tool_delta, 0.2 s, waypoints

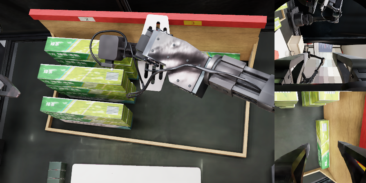R -95 653 290, -14 93 35, 16 -32 93, 52. L -390 542 198, 95 1 -32, 1 -100 0, 52. Camera 850, -20 93 30, 98 21 0

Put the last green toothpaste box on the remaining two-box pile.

R436488533493497498501 L500500500500500500501
